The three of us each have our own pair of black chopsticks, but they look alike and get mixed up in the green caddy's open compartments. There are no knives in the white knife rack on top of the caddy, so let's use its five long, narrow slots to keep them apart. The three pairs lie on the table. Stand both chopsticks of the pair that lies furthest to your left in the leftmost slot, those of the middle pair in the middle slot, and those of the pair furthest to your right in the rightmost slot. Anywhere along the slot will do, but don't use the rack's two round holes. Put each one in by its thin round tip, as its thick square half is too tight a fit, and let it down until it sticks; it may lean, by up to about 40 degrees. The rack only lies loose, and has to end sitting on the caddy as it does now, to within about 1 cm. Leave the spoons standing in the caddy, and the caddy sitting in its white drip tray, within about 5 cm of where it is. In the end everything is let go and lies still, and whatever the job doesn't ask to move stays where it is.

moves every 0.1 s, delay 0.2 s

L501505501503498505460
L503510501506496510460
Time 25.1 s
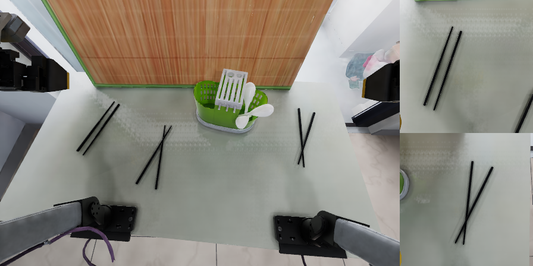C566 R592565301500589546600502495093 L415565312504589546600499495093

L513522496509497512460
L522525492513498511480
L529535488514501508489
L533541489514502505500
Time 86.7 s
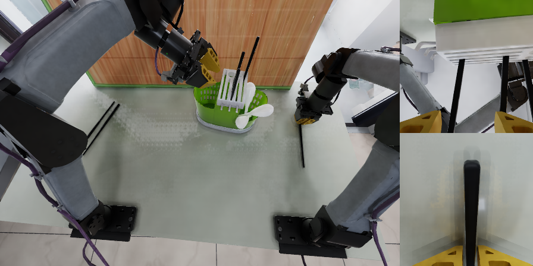C566 R593637321495597478598501483006 L504579325576562484528490595034

R477439501520488515496 L424536504526523521500
R472434504531483518496 L424533502526528521500
R470439503537479518496 L426528500526532520500
R470448507539477517496 L428528498524535520500
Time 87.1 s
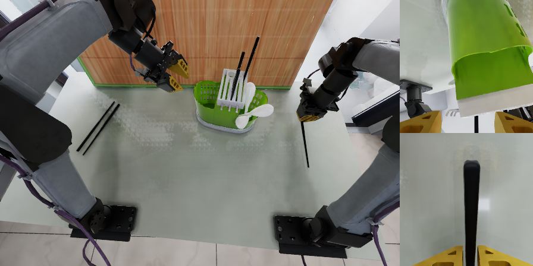C566 R588624319485598486599513491006 L483592330561578489545476586034

R473453516541476513496 L429527497521537519500
R475453521543475511496 L430525496519539519500
R477448525545474507496 L430525498517540518500
R478443527546474505496 L430526499516541518500
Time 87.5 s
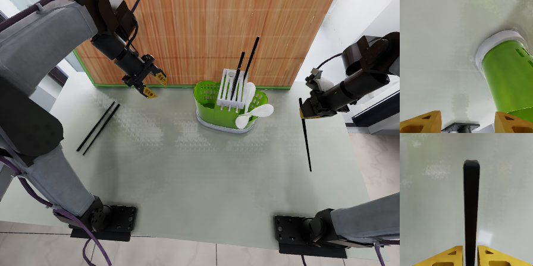C566 R580612316471595509595527517006 L463602333544589491573470561034

R479439527547474502496 L431527503515542519500
R479437526548474500496 L431529508514542519500
R479435523548474498496 L429530511512542520500
R479433521548474496496 L426533511510542520500
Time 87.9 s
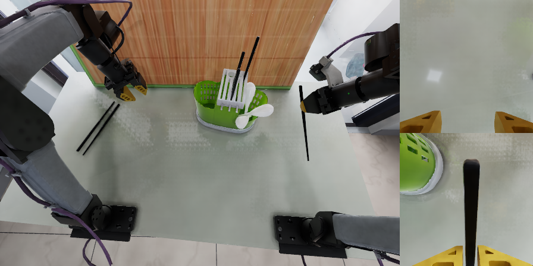C566 R574600318462587532587521545006 L443609335527596491594476526034

R478430519549475495496 L424536507505540521500
R476428516550475494496 L424535505502539522500
R474424512551476494496 L431532504500534521500
R473420508551476494496 L438530502499531519500
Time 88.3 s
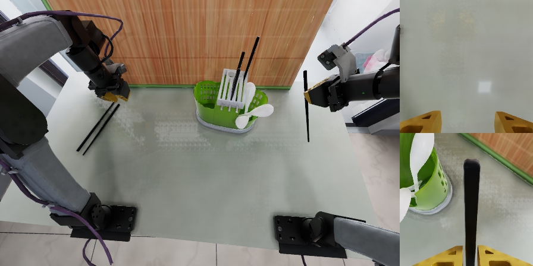C566 R570587320456574551575499566006 L423618337508599492599491489034

R470412501552477497496 L454530500498523515500
R467406494552478500496 L467531500498516511500
R460402484547479509496 L484526497497508505500
R455399476542479516496 L496521494497503500500
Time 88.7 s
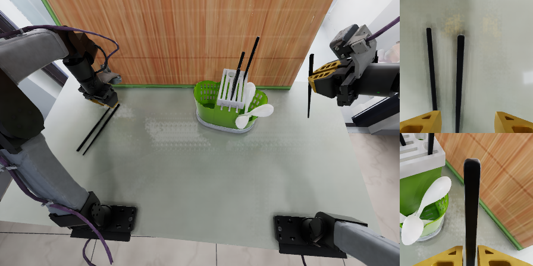C566 R563570320446553566562472573006 L409627337494599491594503466034

R449403469534475521496 L498513494
R445408462528471524496 L498508494
R445421460521468523496 L497505496
R447431457516466521496 L497504496
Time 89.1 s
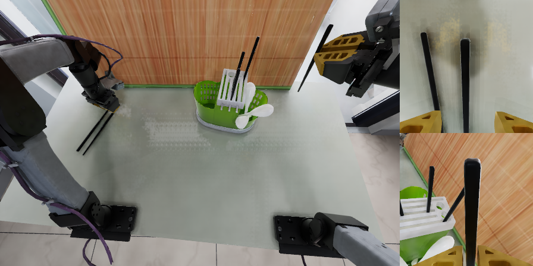C566 R550549313427525564553462576006 L408631337493599490593503463034

R454450465510469517496 L497504495
R460466473505471513496 L497504495
R470484488502479509496 L497504495
R479496498500485505496 L497504495
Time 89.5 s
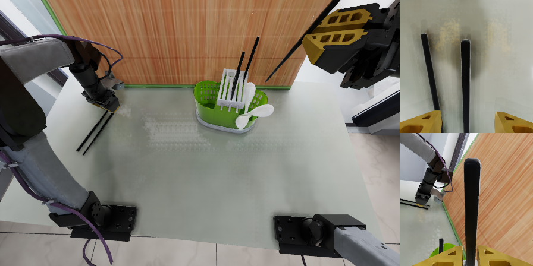C566 R535538305408507540535468588006 L408631337493599490593503463034

R488496502503493503496 L497504495
R494496504505498501496 L497503496
R496490500508500501496 L497502497
R498487498509500501496 L498501499
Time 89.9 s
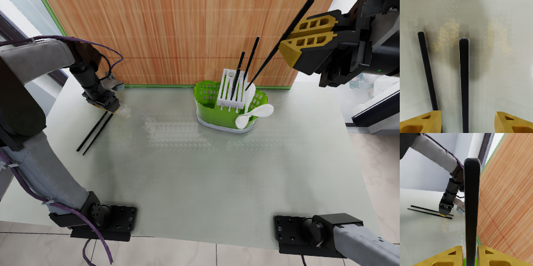C566 R530542308405508530528478594006 L408632336493599489593503463034

R498485497510500501496
R499485497510500501496
R499485497510500501496
R499485497510500501496
R499485497510500501496
R499485497510500501496
R499486497510500501496
R499487497509500501496
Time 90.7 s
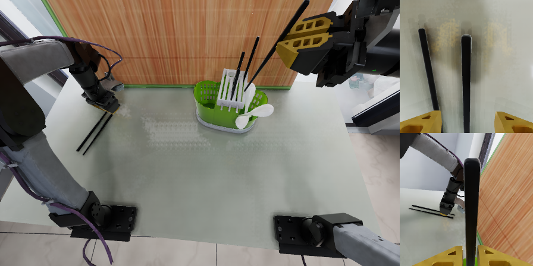C566 R530542308405508530527477593006 L408632336493599489593502463034

R499489497507500501496
R500491497505500501496
R500492497505500501496
R500493497504501501496
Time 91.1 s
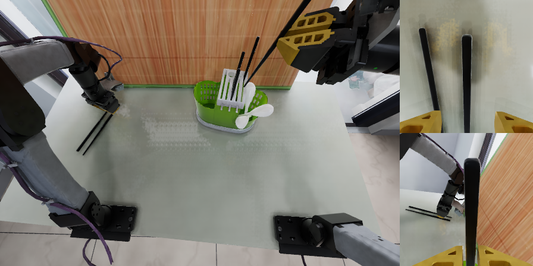C566 R529541308405506530527474593006 L408632336493599489593502463034

R500493497504501501496
R500493497503501501496
R500491496504500501496
R500491496504500501496
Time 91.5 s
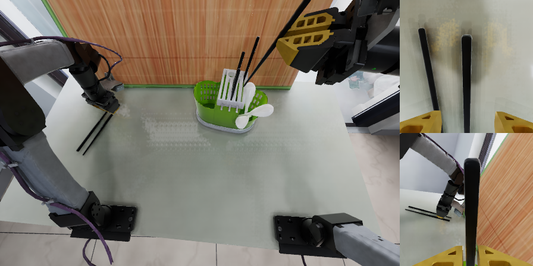C566 R529541308405506529527473593006 L408632336493599489593502463034

R500491496504500501496
R500491496504500501496
R500492496504500501496
R500492496503500500496
R500494496
R500495497
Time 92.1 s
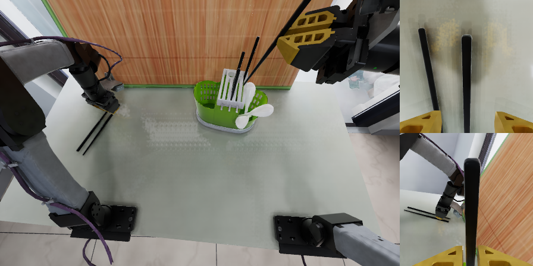C566 R529540308405505530527472592006 L408632336493599489593502463034

R500495497
R503500498500501500496
R506506499499502500496
R506512502497502500496
R505515505495502500496
R504516509495502500496
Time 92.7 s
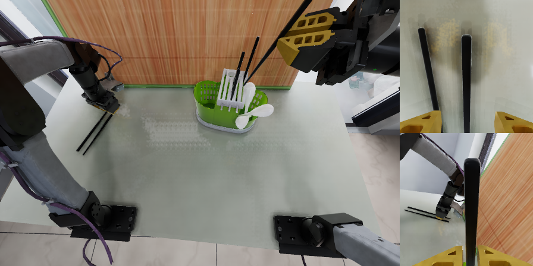C566 R529542308405506529527474593006 L408632336493599489593502463034

R503517511494502499496
R503515511495502499496
R501515512495501499496
R500515512495500499496
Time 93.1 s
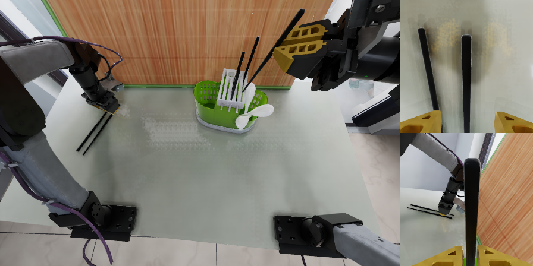C566 R529545309405507529527477593006 L408632336493599489593502463034

R499516512494500499496
R499515511494500499496
R500514510495501499496
R500516511494501499496
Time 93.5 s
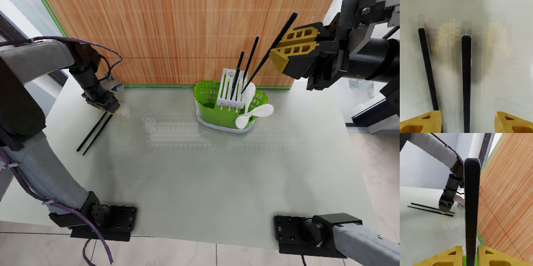C566 R529547310405508529527478594006 L408632336493599489593502463034

R499518512493500499496
R498520513491500499496
R498521512491500499496
R498521511490501499496
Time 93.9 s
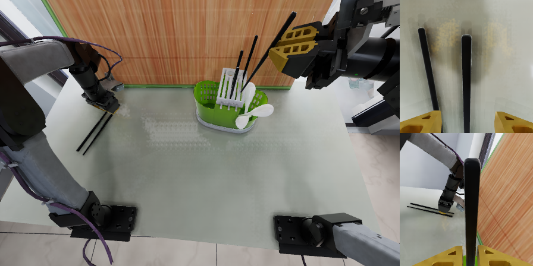C566 R529547311404507528526477594006 L408632336493599489593502463034

R499521510490501499496
R499521510490501499496
R499521509489501499496
R499521509489501498496
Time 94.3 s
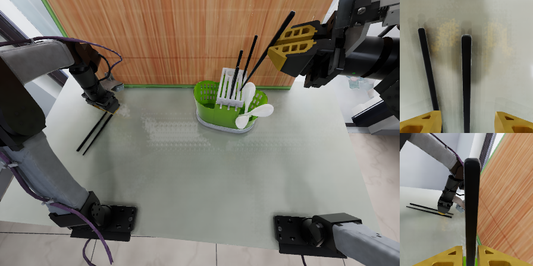C566 R529547312404507528526477594006 L408632336493599489593502463034

R499521509489501498496
R499521509489501498496
R499520509490501498496
R499520508490501498496
R500512504493501499496
R499504499495501499496
R500500495497501499496
R500495491499501499496
R502495492
R504495494499502500496
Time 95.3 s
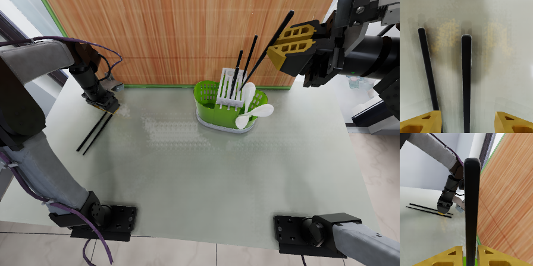C566 R529547311404507528526477594006 L408632336493599489593502463034

R503496497
R503498498
R503499499
R503499499
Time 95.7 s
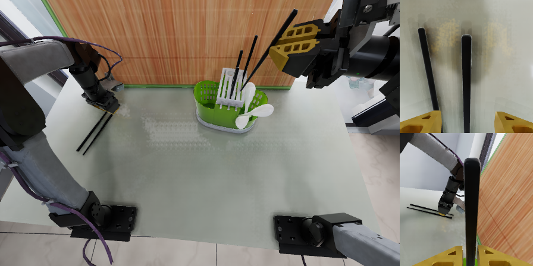C566 R529546310404507529526476594006 L408632336493599489593502463034

R503499498
R502499498
R503499498
R503499499
R503500499
R502500499
R502500499
R502500499
R503500499
R503500499
R502500499
R502500498
R502500498
R502500499
R502501499
R502501499
R501501499
hold
R501501499
R502501499
R502501499
R502501499
hold
R503502501
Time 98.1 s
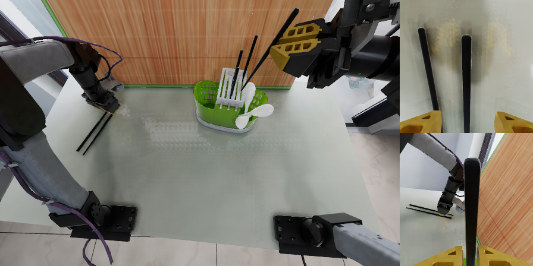C566 R529545310405507529527477593006 L408632336493599489593502463034

R506502503498502499496
R506505505497502499496
R505507507497502499496
R503508508497501499496
R502509510496501499496
R502509510496501499496
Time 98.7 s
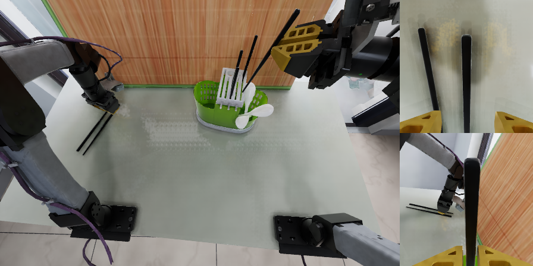C566 R530546310405508530528478594006 L408632336493599489593502463034

R502511511496501499496
R502511511496501499496
R501513512495500499496
R499515512495500499496
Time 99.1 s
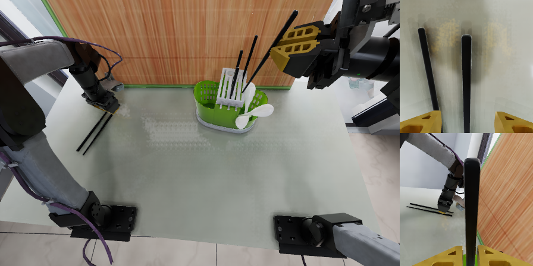C566 R530547311405508530528479594006 L408632336493599489593502463034

R499515512495500499496
R499514510495500499496
R500509506497500499496
R500507505
R501507505
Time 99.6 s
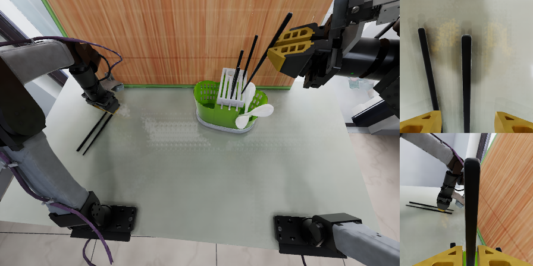C566 R530549313405509530528482594006 L408632336493599489593502463034

R501507505
R501507505
R500507505
R500507504
R500506504
R500504503
R500503503
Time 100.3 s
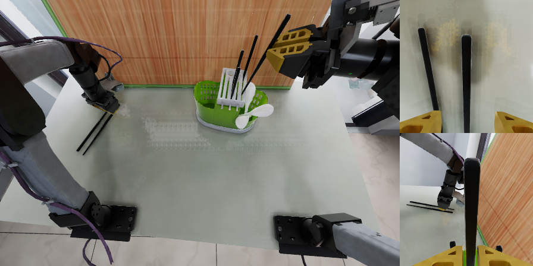C566 R530550313405510530528483594006 L408632336493599489593502463034

R500504503
R500503503
R500503503
R500503503
R500503503
R500503503
R500503503
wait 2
R500498500
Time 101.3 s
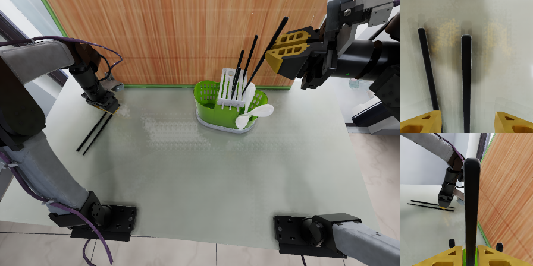C566 R529551314405511530528485595006 L408632336493599489593502463034

R500498500
R500498500
R500498500
R499499497
R497501494500499500496
R496502491
R495504487500498500496
R494504484
R494503482500497500496
R495500483501497501496
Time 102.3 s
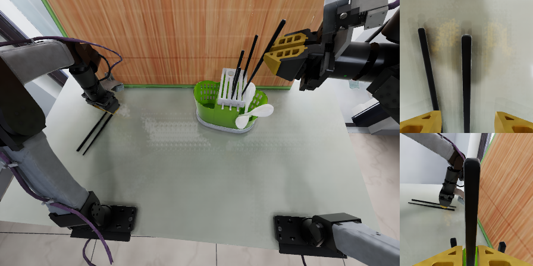C566 R529553313405511529527486595006 L408632336493599489593502463034

R496499484501497501496
R496500483
R496498485502498501496
R496497484502498501496
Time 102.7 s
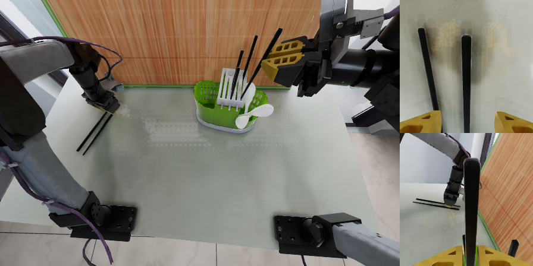C566 R528554311405511528526486595006 L408632336493599489593502463034

R497497485503498501496
R498497487502498501496
R498497490
R498497491
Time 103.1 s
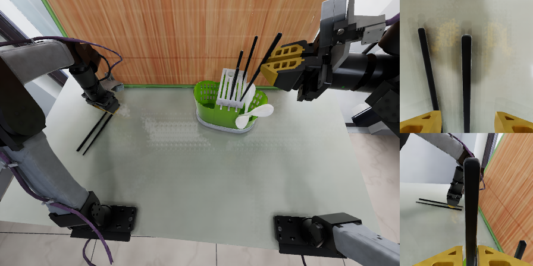C566 R527554308404511527525485596006 L408632336493599489593502463034

R498497491
R498498492
R498497492
R498497491
R498498492
R498498492
R498497491
R498498491
R498498492
R498497492
R498497492
R498497491
R498497491
R498497491
R498497491
R498498492
R498498493
R498498495
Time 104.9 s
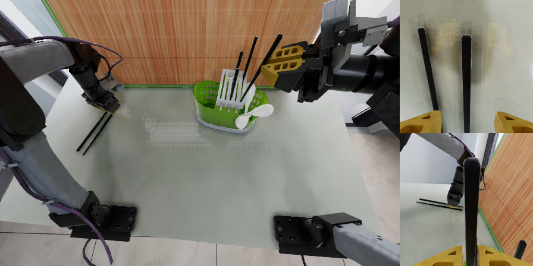C566 R527553307404511527525485596006 L408632336493599489593502463034

R499498497
R499498497
R499498497
R499498497
R499500499
R499501501500499500496
R499502503
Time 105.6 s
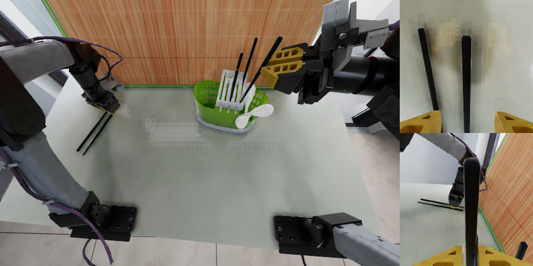C566 R527553307404511527525484596006 L408632336493599489593502463034

R499503505498499500496
R499505506
R499506508497499500496
R499507510497500500496
R499507510497500500496
R499506510497500500496
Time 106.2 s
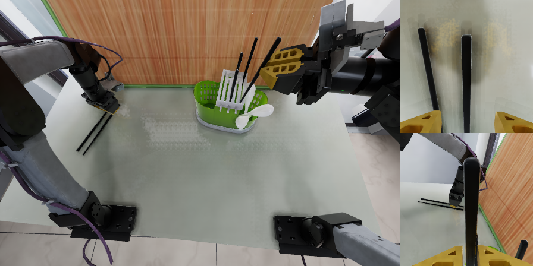C566 R527555307404511526525486596006 L408632336493599489593502463034

R499506511497500500496
R499507511497500500496
R499506511497500500496
R500505511
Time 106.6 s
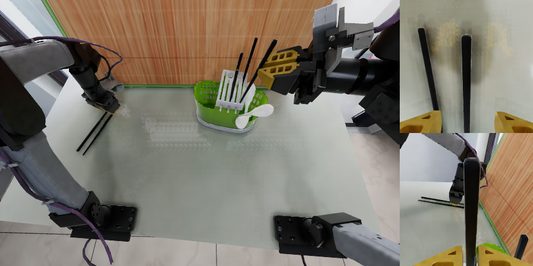C566 R527557309404512526525488596006 L408632336493599489593502463034

R500505512497500500496
R500504512
R501503512
R501502511498500500496
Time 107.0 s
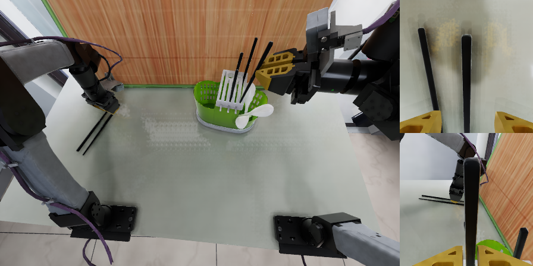C566 R526559310404514526525491597006 L408632336493599489593502463034

R502501511
R501501512499500500496
R502501512499501500496
R501501512499500500496
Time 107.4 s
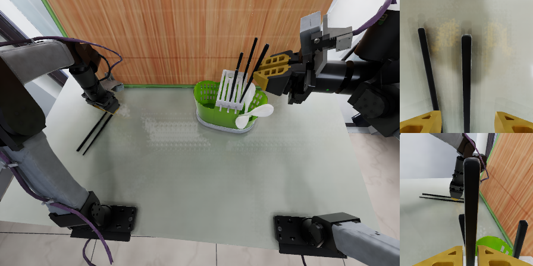C566 R526562312404515525524494597006 L408632336493599489593502463034

R502500512499501500496
R502501512
R502500512499501500496
R502501512
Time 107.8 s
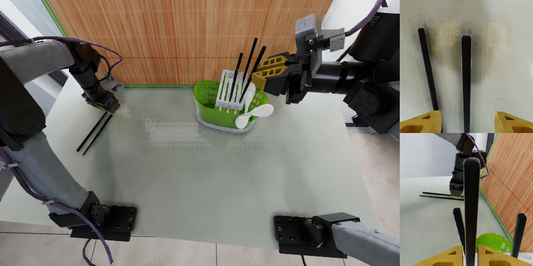C566 R526563313404516525524496597006 L408632336493599489593502463034

R502502513498501500496
R502502512 L501502499
R502503512498501500496 L501504499499500500500
R502503511 L501505498
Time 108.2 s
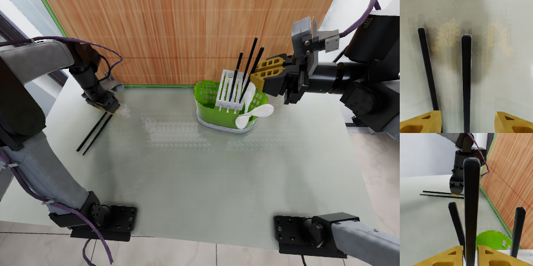C566 R526565314404516524524498597006 L408632336493599489593502463034

R502503511498501500496 L501507498498500500500
R503504511 L502508498
R502505511498501500496 L502509498497500500500
R502506511497501500496 L502510497497500500500
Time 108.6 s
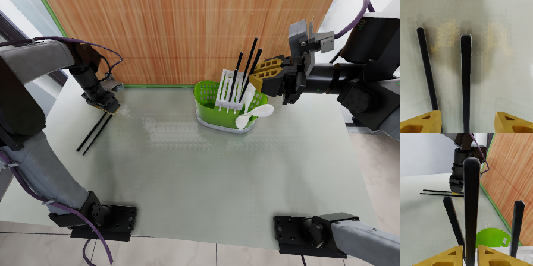C566 R526567315404517524524499597006 L408633335493599488593502463034

R502507511497501500496 L502510497497500500500
R502508510497501500496 L502510497497500499500
R502508510497501500496 L502511497497500499500
R502506509 L502511497497500499500
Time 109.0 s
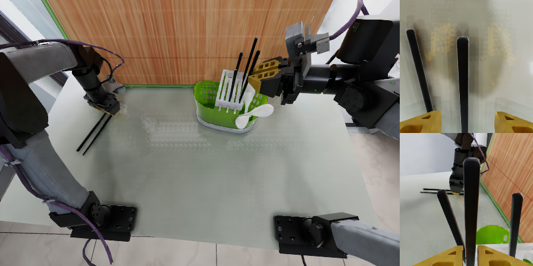C566 R526568315405518524524501597006 L408635335494599486593501463034

R502505509 L502511497497500500500
R503504508 L502511497497500500500
R503503508 L502511496497500500500
R503503508 L502511496497500500500
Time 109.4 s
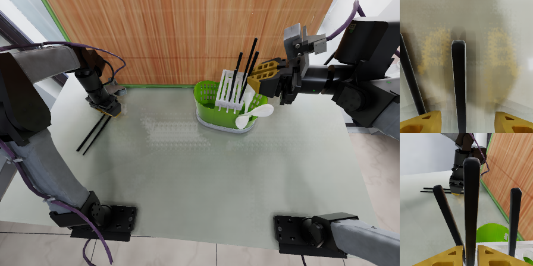C566 R526569316405518524524502597006 L408638334494598483593499463034

R500500500500500500496 L500500500500500500500
hold
L500499500
R502500501 L500498500
R502500501 L501497500
R502500501 L501497500
L501496500
L501495500
L501495500
R500500500500500500530 L501497500499500500467
R500500500500500500530 L501499499499500500467
R500500500500500500521 L501499499499500500486
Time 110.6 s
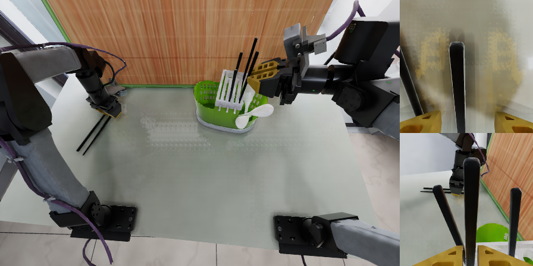C566 R526569316405518524524502597013 L408638334494598483593499463016

hold
R508500499500503500500 L501498499
R517500497501505500500 L501498499
R532500492502510500500 L501497500
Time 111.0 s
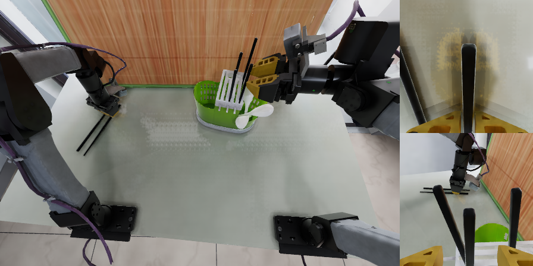C566 R526569316405518524525502597034 L408638334494598483593499463006

R542498488503514500500 L501494501
R548498478504516501500 L502484497
R549498471504517501500 L503474494497500499496
R545500471505517501500 L516460492500503492496
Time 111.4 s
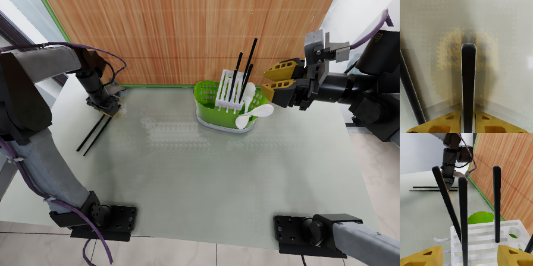C566 R538569312409517538538499592034 L408637333494598482593499463006

R539500474505516500500 L528447491503505484496
R529503481505514499500 L547443494513510475496
R523504486504512499500 L560440499522514469496
R515505491502508499500 L568439500528518467496
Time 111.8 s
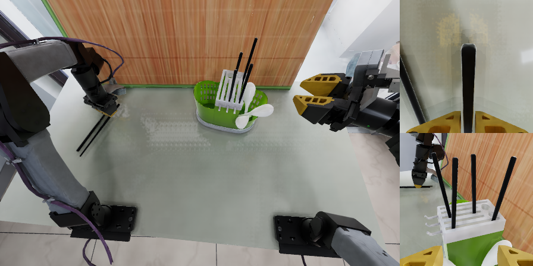C566 R553568304419513558557490582034 L412629331502598481592490462006

R511503496502506499500 L573443502529521466496
R507503500500504500500 L573440513532523469496
R504504501 L570436520535524471496
R503503502 L568428523538525473496
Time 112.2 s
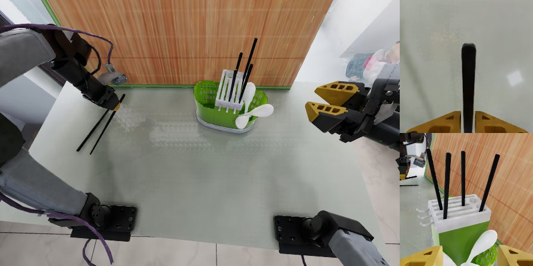C566 R556568301423512563562487577034 L430613329528596500580477444006

R503502502 L566422523539526475496
R503502502 L566418521540526476496
R503502502 L566413521541527477496
R503502502 L566408520543527477496
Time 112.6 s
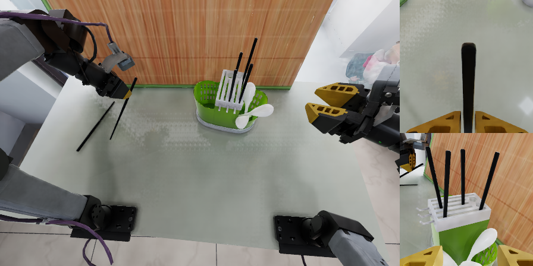C566 R557568301424512563562487577034 L447597333549586517561480423006

R503501502 L566404517544528476496
R503501502 L566401511544528475496
R502500502 L566398507544528474496
R502500502 L566394500540526472496
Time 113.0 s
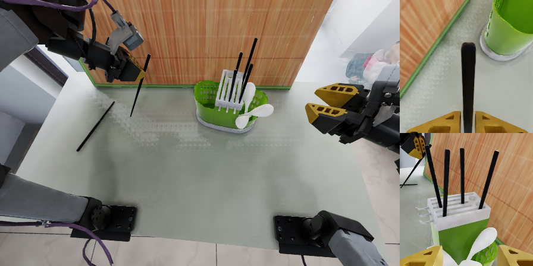C566 R557569301424512564562487577034 L465579338568568527539497408006

R501500502 L566390495537525470496
R501500502 L564390485532526468496
R501500502 L563393477527527467496
R501500501 L560403469519529469496
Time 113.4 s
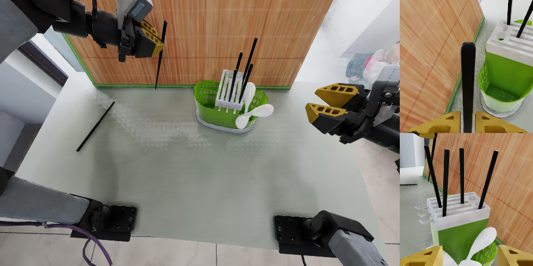C566 R557569301424512564563487577034 L483557339586544526520518404006

L557413463513530471496
L553435464506530476496
L548455466501529481496
L538476477499522487496
